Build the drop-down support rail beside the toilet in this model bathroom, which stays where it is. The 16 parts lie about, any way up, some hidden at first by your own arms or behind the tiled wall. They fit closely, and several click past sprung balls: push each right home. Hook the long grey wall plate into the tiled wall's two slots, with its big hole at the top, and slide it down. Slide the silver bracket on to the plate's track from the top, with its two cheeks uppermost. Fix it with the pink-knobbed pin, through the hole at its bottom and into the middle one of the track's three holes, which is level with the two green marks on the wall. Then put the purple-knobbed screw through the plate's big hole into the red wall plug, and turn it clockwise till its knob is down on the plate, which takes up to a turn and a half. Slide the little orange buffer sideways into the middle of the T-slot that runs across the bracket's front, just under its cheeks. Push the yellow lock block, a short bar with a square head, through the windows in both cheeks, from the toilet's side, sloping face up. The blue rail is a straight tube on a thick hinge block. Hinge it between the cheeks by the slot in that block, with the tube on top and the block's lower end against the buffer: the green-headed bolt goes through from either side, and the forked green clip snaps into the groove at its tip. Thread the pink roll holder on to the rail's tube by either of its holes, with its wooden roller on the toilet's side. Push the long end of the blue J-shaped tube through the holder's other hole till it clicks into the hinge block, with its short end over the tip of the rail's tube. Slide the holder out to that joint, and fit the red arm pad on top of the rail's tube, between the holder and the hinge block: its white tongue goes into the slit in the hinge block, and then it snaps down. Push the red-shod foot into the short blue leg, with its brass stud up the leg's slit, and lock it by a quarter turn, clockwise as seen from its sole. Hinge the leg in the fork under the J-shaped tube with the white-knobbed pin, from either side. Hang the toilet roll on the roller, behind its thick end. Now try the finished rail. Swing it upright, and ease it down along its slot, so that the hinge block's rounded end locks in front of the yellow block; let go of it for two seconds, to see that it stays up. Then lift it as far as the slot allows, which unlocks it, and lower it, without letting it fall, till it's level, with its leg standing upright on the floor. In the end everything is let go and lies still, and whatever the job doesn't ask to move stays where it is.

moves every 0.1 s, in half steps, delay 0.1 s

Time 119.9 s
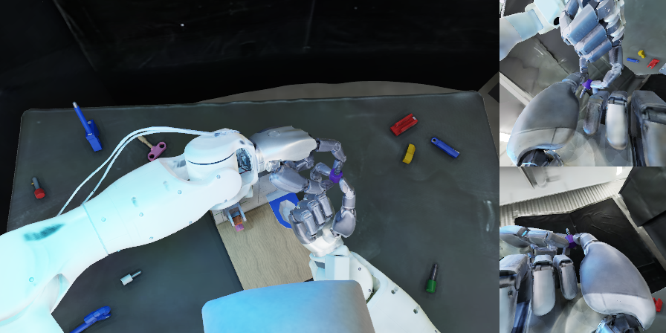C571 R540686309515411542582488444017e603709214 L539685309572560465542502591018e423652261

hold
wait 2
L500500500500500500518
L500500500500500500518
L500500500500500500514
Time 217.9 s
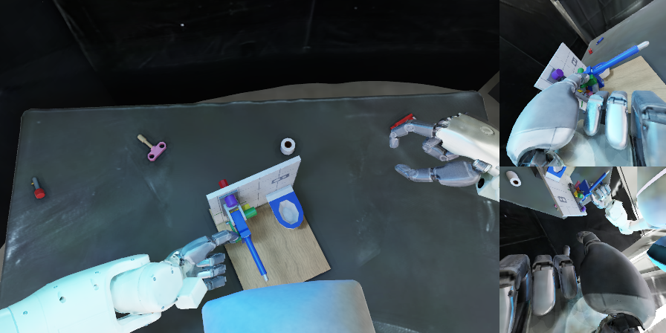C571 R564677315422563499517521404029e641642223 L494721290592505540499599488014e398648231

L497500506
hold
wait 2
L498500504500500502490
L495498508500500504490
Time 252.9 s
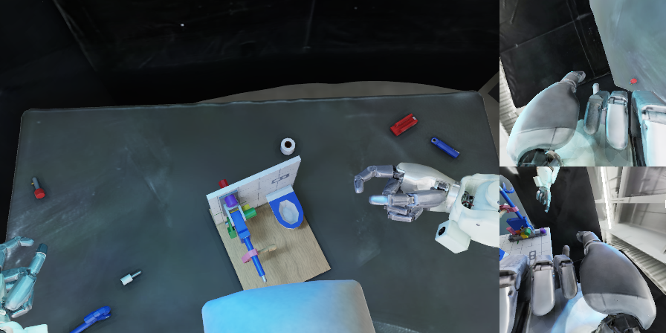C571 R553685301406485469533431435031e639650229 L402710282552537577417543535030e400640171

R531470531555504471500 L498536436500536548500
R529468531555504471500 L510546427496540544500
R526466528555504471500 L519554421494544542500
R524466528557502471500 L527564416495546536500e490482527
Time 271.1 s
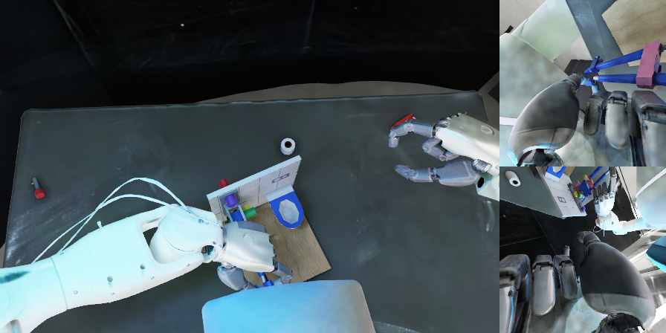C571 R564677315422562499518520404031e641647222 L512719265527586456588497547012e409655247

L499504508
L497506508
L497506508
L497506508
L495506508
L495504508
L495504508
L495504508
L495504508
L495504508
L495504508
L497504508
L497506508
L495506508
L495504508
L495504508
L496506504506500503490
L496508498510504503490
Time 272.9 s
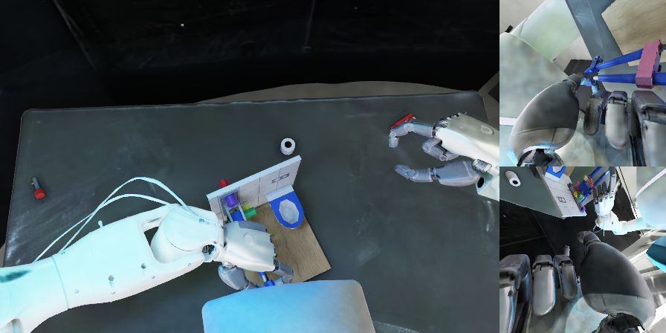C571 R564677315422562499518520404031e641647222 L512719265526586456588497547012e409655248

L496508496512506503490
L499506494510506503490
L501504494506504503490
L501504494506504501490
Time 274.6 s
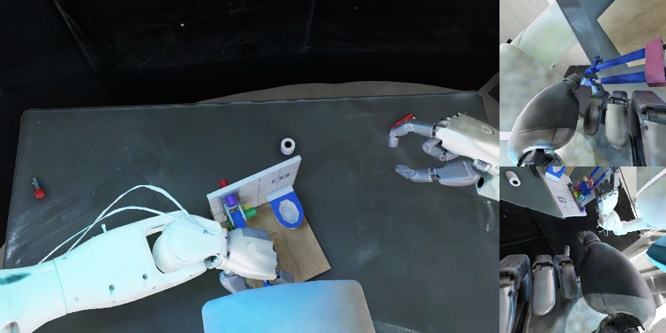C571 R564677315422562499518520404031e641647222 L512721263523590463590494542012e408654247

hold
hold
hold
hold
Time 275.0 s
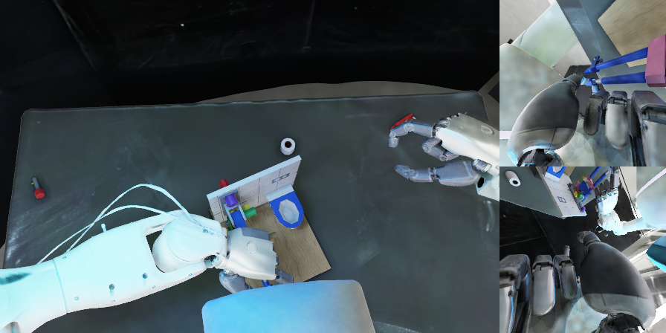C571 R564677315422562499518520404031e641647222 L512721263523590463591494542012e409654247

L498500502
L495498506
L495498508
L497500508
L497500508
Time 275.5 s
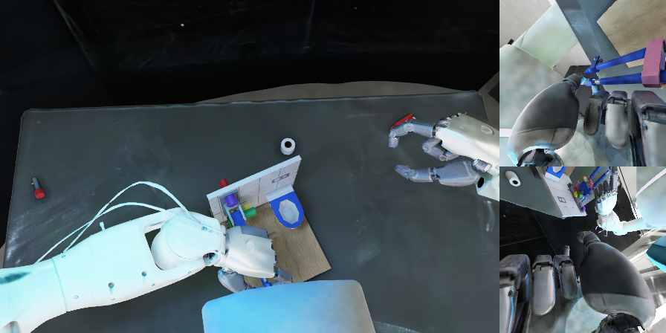C571 R564677315422562499518520404031e641647222 L511721264523590462591495542012e409654247

L497498508
L497498508
L497500506
L498500504
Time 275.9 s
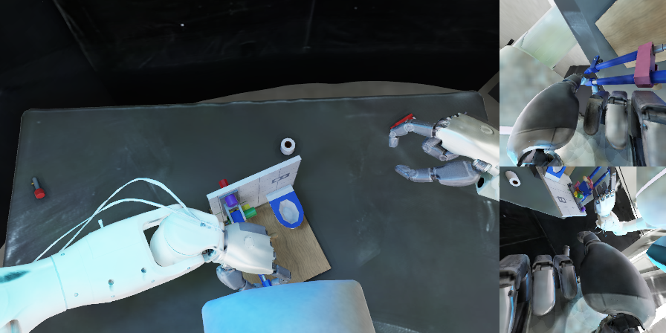C571 R564677315422562499518520404031e641647222 L511721265522590462591495542012e409654248

Le502490504
Le502490504
hold
hold
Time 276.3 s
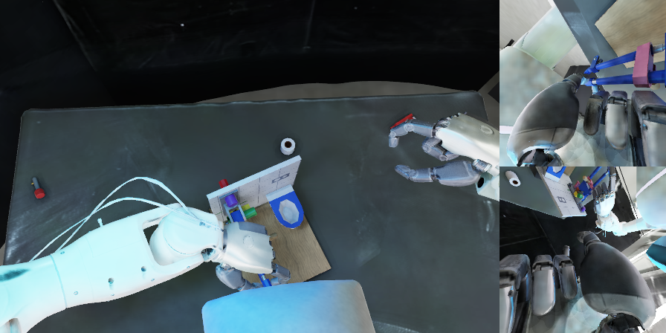C571 R564677315422562499518520404031e641647222 L510721266523590462591495542012e409653248

hold
hold
L497500506
L495500512
L493500511
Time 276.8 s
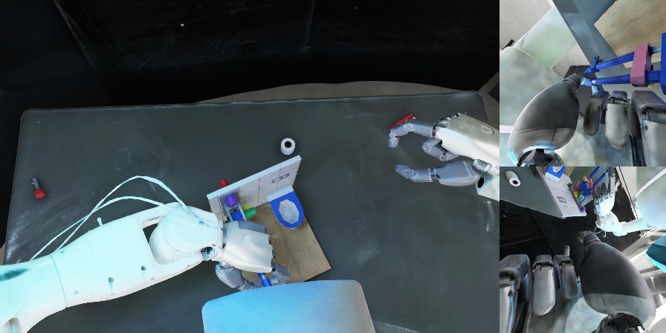C571 R564677315422562499518520404031e641647222 L510721266523590462591495541012e409653248

L495498510
L497500506
hold
hold
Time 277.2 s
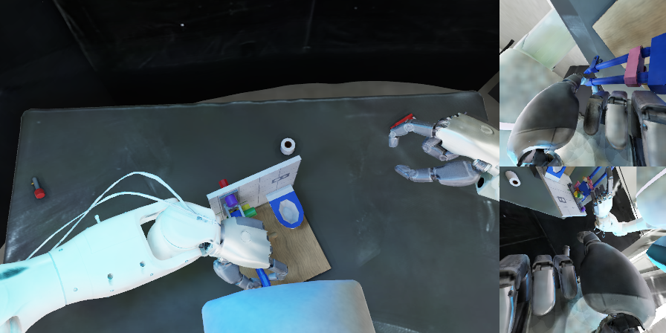C571 R564677315422562499518520404031e641647222 L509721268523590462591495541012e409652248

hold
L500500502500500500519
L500500502500500500519
L500500500500500500513
hold
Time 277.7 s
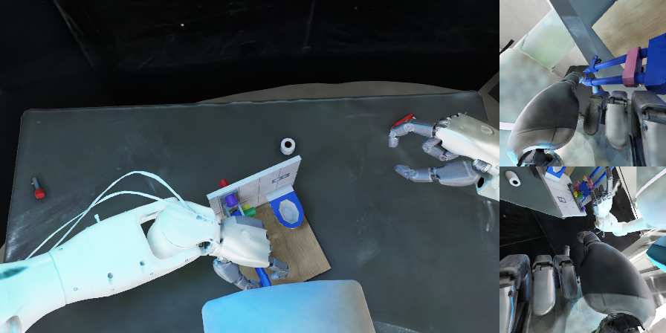C571 R564677315422562499518520404031e641647222 L509721268523590462591495542025e409652248

hold
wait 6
L498492504
L495482508
L493470513
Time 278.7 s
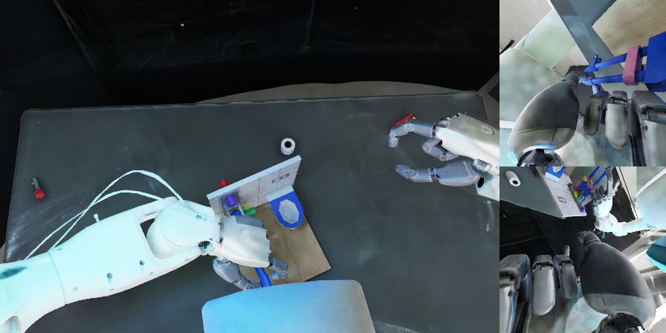C571 R564677315422562499518520404031e641647222 L509719269523590462591494541026e409652248

L490460517
L490462519506500505500
L492468519509500507500
L491480535525500514500
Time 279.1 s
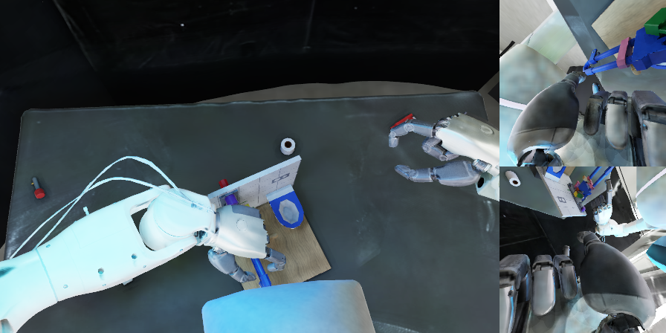C571 R564677315422562499518520404031e641647222 L507712272521591464591495541026e408648247

L487488551540502524500e507456507
L481496553542500524505e508456505
L475504552540500522505
L481516534525500514500
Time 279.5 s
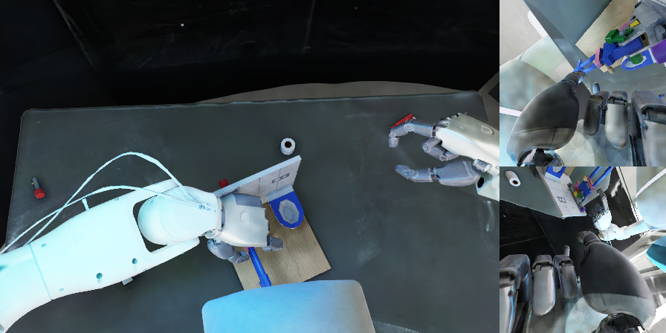C571 R564677315422562499518520404031e641647222 L504710282506599491592498540029e409641248

L490524517511498507500
L495516506
L500504502
hold
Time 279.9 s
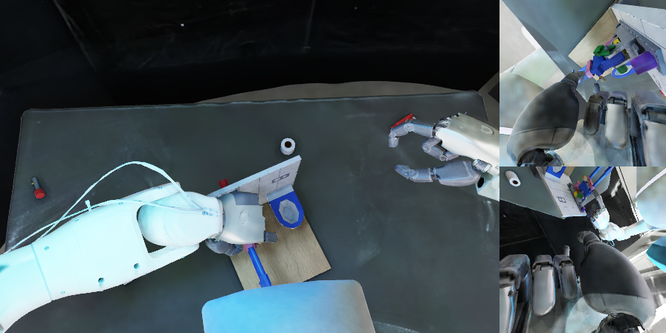C571 R564677315422562499518520404031e641647222 L502714285501600499592500540030e409641248

hold
L502516500
L502532500500500502500
L500528498
L500516500
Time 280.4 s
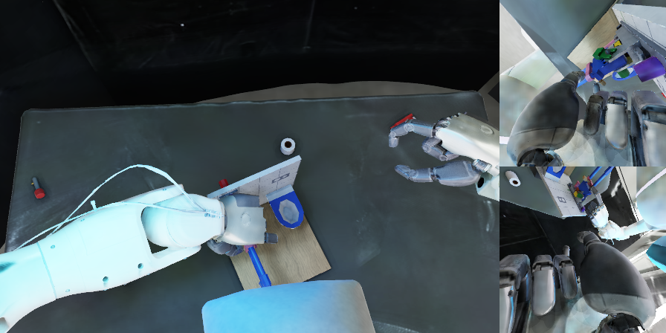C571 R564677315422562499518520404031e641647222 L502718285500600499592500540030e410642249

L500512502
L500512500
L500508500
L500506500
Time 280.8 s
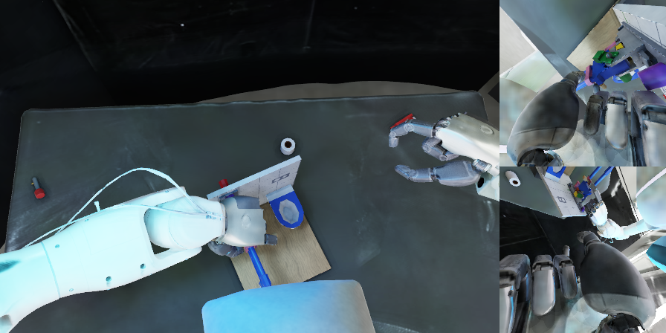C571 R564677315422562499518520404031e641647222 L502720285500600499592500540030e410643250

L500504500502500500469
L500502500500500500469
L498502500500500500486
L498502500500500502486
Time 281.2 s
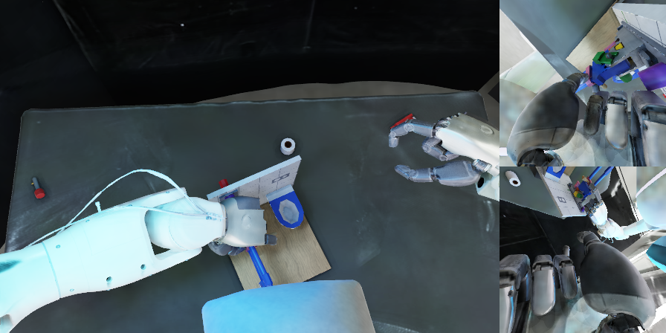C571 R564677315422562499518520404031e641647222 L502720285500600500592500540016e411643250

L498502500500498502486
hold
hold
hold
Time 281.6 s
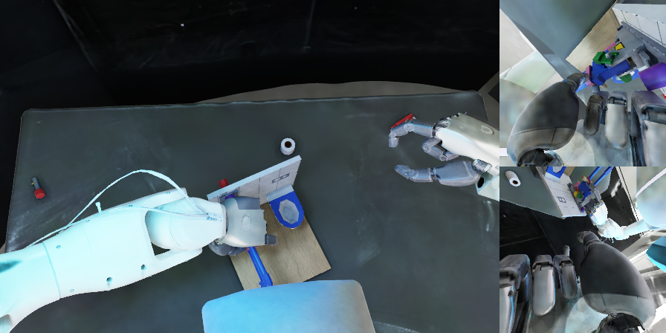C571 R564677315422562499518520404031e641647222 L502720285500600500592500540016e411643250

hold
L503502490
L508502481
L513500469
L515500463
L515500465
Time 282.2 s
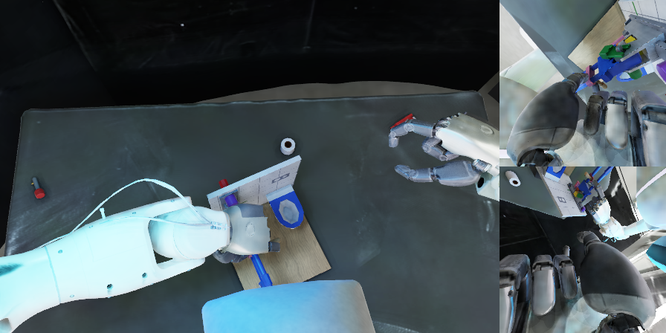C571 R564677315422562499518520404032e641647222 L504721281500600500591500541016e410643250

L515500467
L513500469
L512500473
L510500481
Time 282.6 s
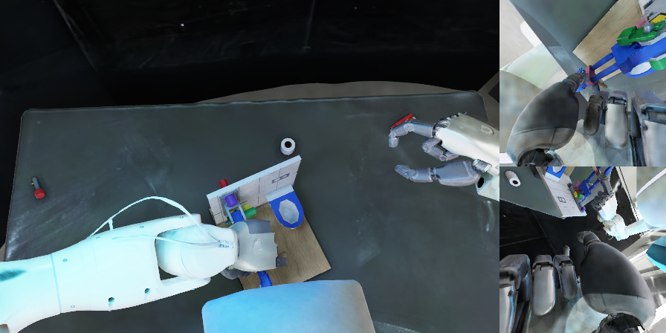C571 R564677315422562499518520404032e641647222 L507721274500600500591500541016e410644250

L505500486
L503500492
hold
hold
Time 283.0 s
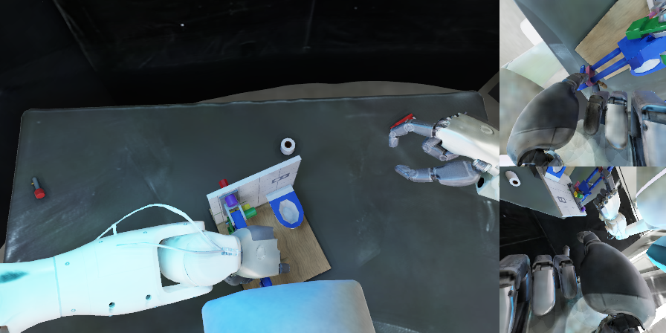C571 R564677315422562499518520404032e641647222 L508721272500600500591500541016e410644250

hold
L502500498
L502498496
L502498496
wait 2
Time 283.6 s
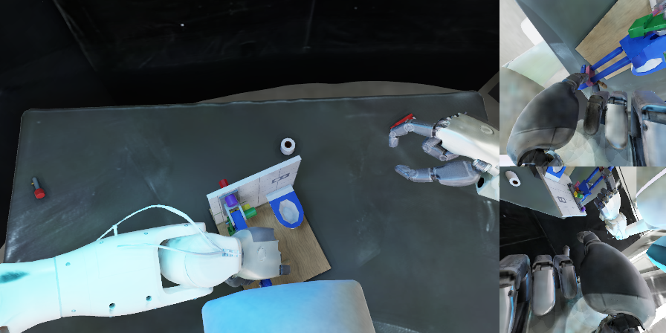C571 R564677315422562499518520404032e641647222 L508721272500600500591500541016e410644250

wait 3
L502500500500500500519
L502500500500500500519
L500500500500500500514
hold
hold
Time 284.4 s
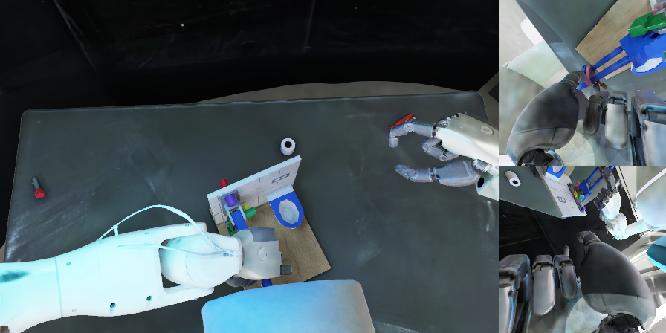C571 R564677315422562499518520404032e641647222 L509721272500600500591500541030e410644250

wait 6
R511492507500502496500 L500490500
R523484514499502494500 L500480500
R527524536498504482500 L500466500
R525568554497504470500 L500456500
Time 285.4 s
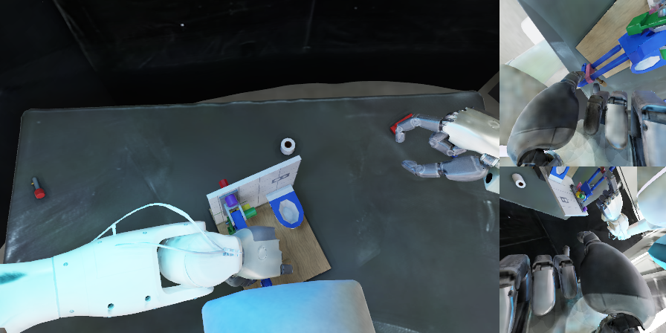C571 R568676318425566499517519403032e640647224 L509717272500600500591500541030e410643249

R517592554495502465505 L502456504498500498500
R514602551495502463500 L503460506498498496500
R514606547497502462500 L510436519493488485500
R516606544502500460500 L518410528486480473500
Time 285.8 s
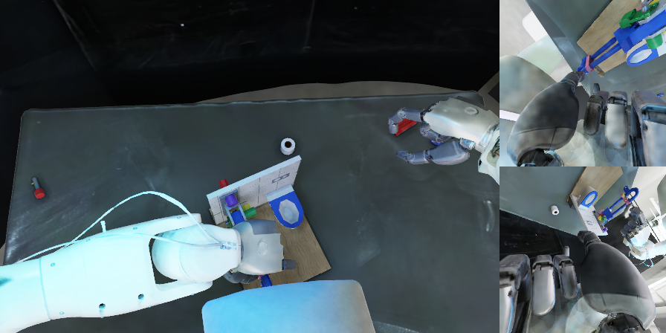C571 R572696329445584499519511403035e637648235 L509707273503600498590498543030e408640247

R520606542504496458500 L504406545483474464500
R522606542504494456500 L491410555482468458500
R530602545506492452505 L466422563482462458500
R534600545511490449505 L446434570481462462500
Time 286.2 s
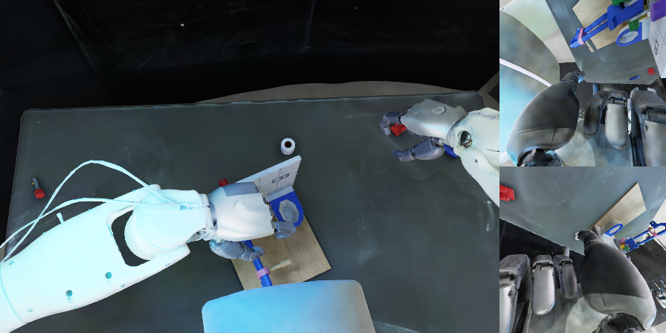C571 R578719339476597501525507403036e630651247 L509688283532594489576482562030e403641239

R538588549515486447500 L428446568483462466500
R539580554515482447500 L416454563485462469500
R539566560517478449500 L407464556486464475500
R540556566518476449500 L399472553488464479500
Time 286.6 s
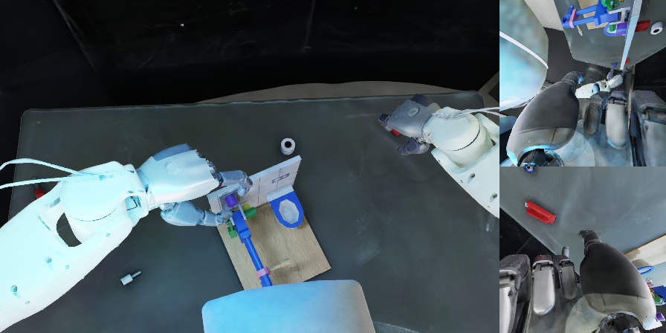C571 R588738350515598511538505408039e620655259 L493676297557582490550475583030e396644226

R535552563518478457500 L396478545492466481500
R527552557515478465500 L392480539491468483500
R517540534508486481500 L391482535493468485500
R509528515503496494500 L389486530495468488500
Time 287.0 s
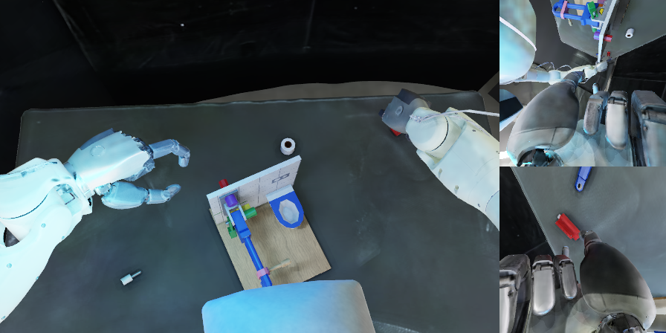C571 R595749362540588527553502415039e609660267 L471672307569573501524476594030e393646214

R506516505 L402504523497474492500
R498506500 L416520519498478496500
L451530510498488498500
L482532500
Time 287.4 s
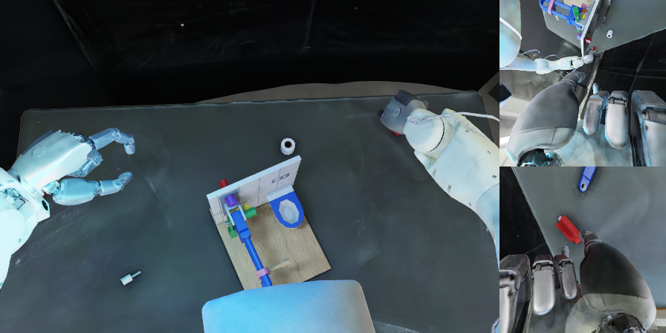C571 R596752364541587528554502416039e606663268 L452673311571569512505478597030e392648206

Re495488506 L496518498
Re495488506 L500504500
hold
hold
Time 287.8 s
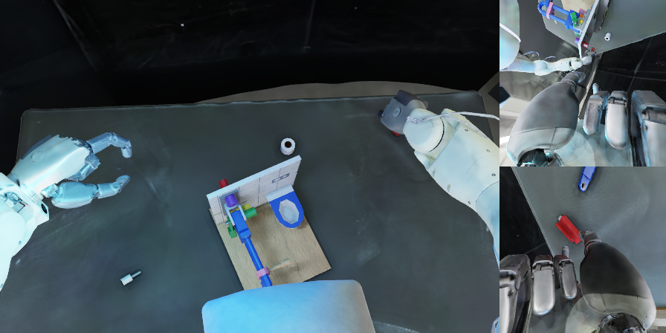C571 R596752364541587528554502416039e605662269 L450677311571569512505478597030e392648206

hold
hold
hold
hold
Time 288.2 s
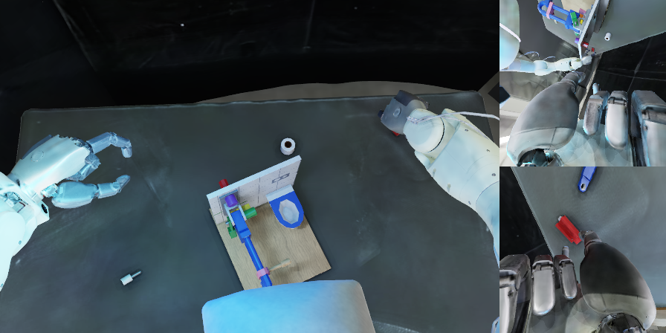C571 R596752364541587528554501416039e605662269 L450677311571569512505478597030e392648206

hold
R510514505502500500500
R519530512506500503500
R513528507
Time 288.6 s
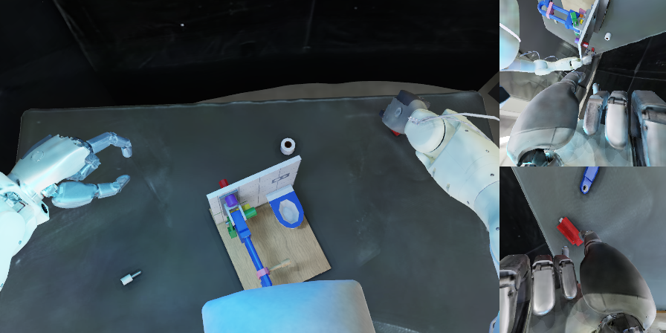C571 R598753365541587529554503416039e604663269 L450677311571569512505478597030e392648206

R506516503
R504510502
R502512502
R502510502
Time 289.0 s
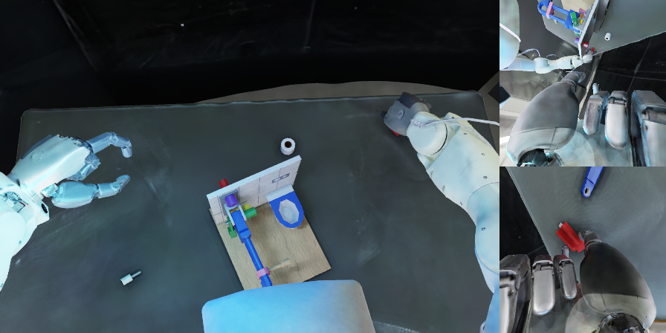C571 R600757366540587530554504416039e601667270 L450677311571569512505478597030e392648206

R500506500
hold
hold
hold
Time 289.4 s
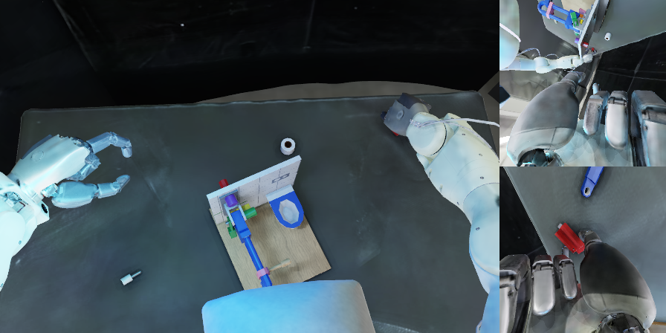C571 R600758366540587530554504416039e600669270 L450677311571569512505478597030e392648206

hold
R500500500498500500460
R500500500498500500460
R500502500500500500481
R500502500500500500481
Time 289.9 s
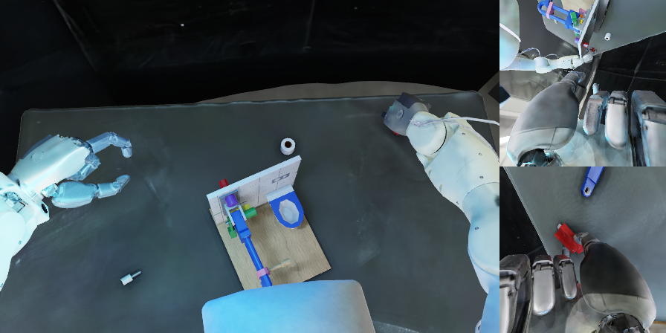C571 R600758366540587530554504416022e600669270 L450676311571569512505478597030e392648206

R500500500500500500481
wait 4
R500492498
R500484500
R504472502
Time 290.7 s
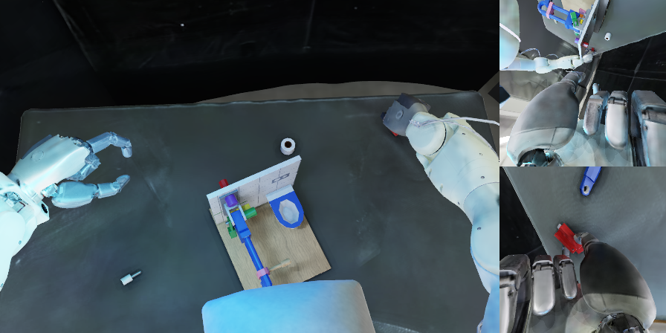C571 R599757366540587529554504416022e601667270 L450676311571569512505478597030e392648206

R504464502
R504464502
R502468502
R504482502
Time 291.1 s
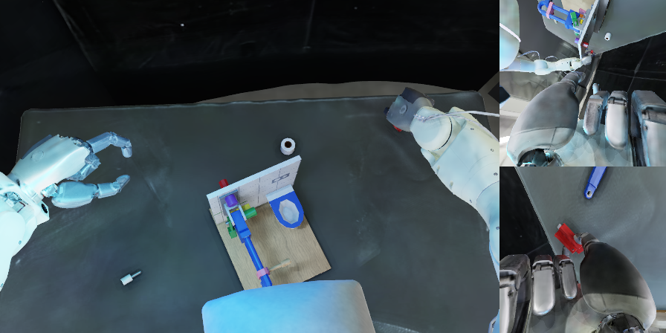C571 R599751366540587529554504416022e605663269 L450676311571569512505478597030e392648206

R504494502
hold
hold
R496482502500500502490
R490466501500500504490
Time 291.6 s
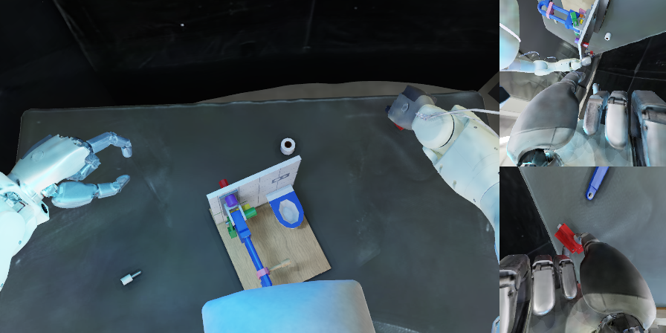C571 R599749366540587529554504416022e606661269 L450676311571569512505478597030e392648206

R454454496498502520490
R421448489497504532490
R403448485497504538490
R397452483497504540490
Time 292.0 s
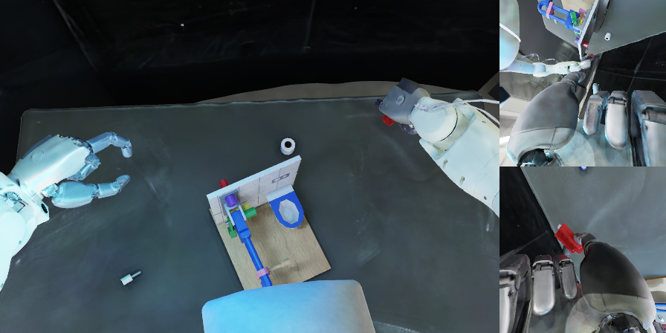C571 R587739364525593527551511415022e610656267 L450676311571569512505478597030e392648206

R397452481495502540490
R397448479495502540490
R400444477495502540490
R404442475495500540490
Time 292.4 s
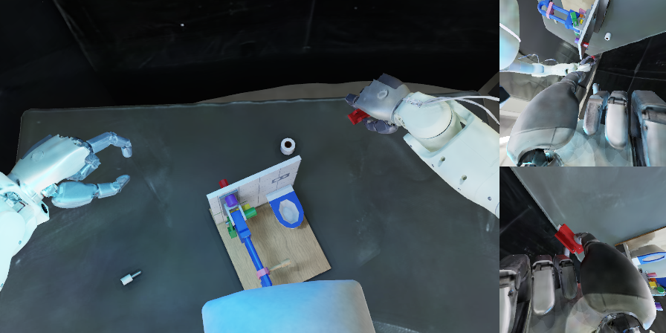C571 R564729359496597523545522413022e613654265 L450676311571569512505478597030e392648206

R408438474493498538490
R410434472493498538490
R412428468493498538490
R417426467493498536490
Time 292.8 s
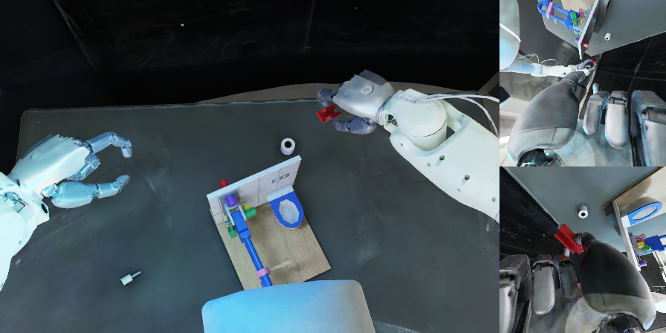C571 R543715353467593517538530412022e615653264 L450676311571569512505478597030e392648206

R421422465491496533490e506488497
R425420461491494535490e504488498
R429416460493494536490
R431416458491494533490
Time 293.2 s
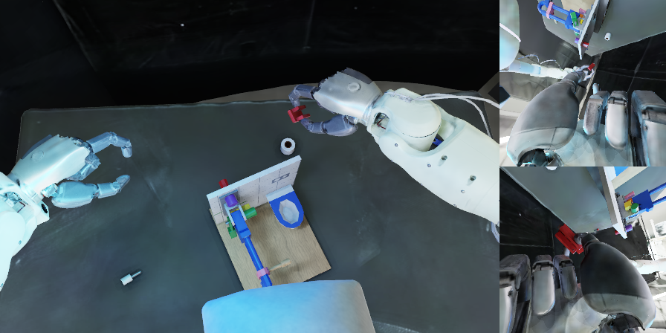C571 R526698345443582510533533412022e616652263 L450676311571569512505478597030e392648206

R434414454491494531490
R436414450491492531490
R438416448491490531490
R439418444491490529490
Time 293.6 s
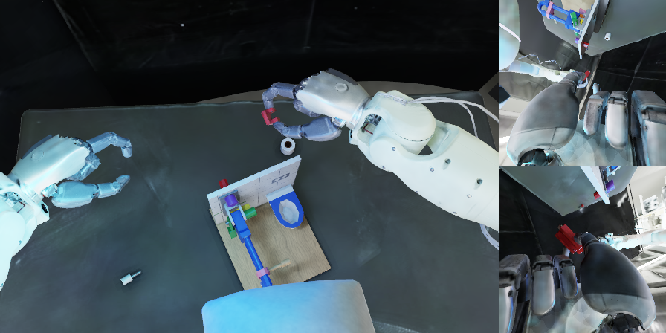C571 R512680334425566501530535411022e617651263 L450676311571569512505478597030e392648206

R438436448492492525490
R436454452492492521490
R450482470495496512490
R465500485497498506490
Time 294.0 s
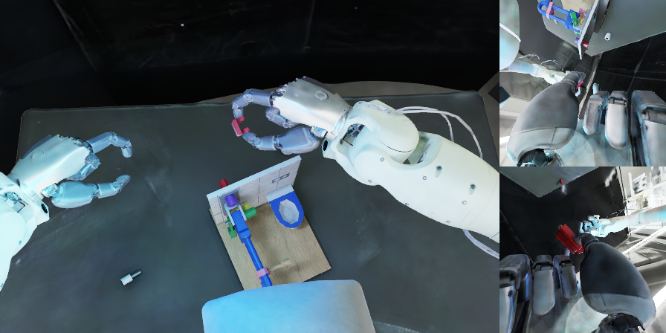C571 R499668324415552492529534411022e615652264 L450676311571569512505478597030e392648206

R482504494
R494500499
hold
hold
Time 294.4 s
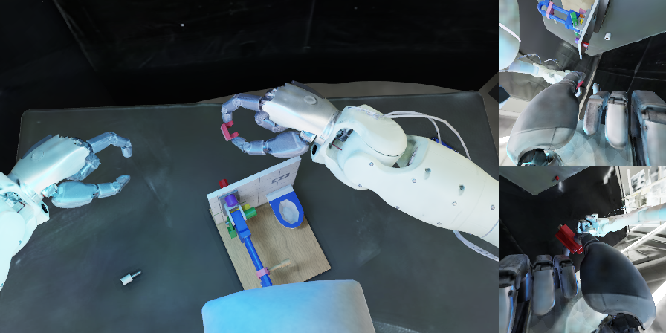C571 R496668323414550491529534411022e613653265 L450676311571569512505478597030e392648206

hold
L498482500502498498500
L494464501502500496500
L535456515508502481506
L580454527515502465506
L606478531514498455506
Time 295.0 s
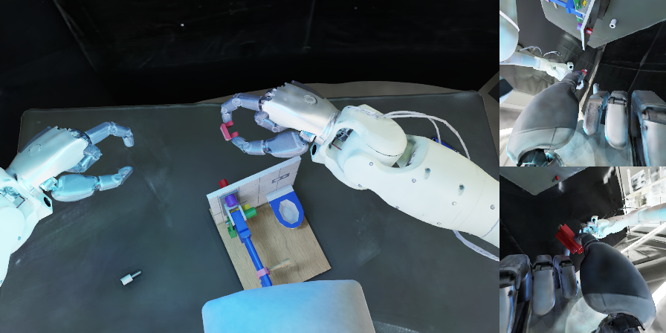C571 R495668323414550491529534411022e613653265 L455668314578560516502472596033e393648209

L615500534510494451500
L610518530502492460500
L596524525499490470500
L569520516497494484500
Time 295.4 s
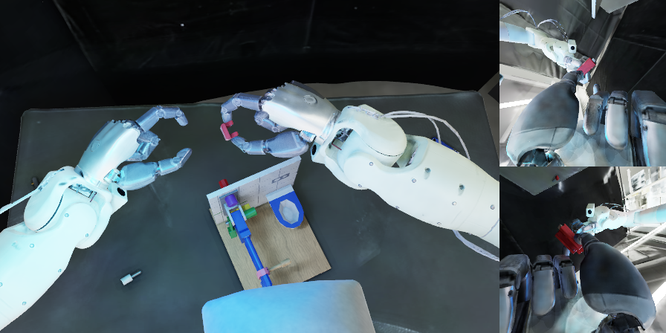C571 R495668323414550491529534411022e613653265 L478668321592531524487468594037e395649222

L543514508
L520504504
L504502500
hold
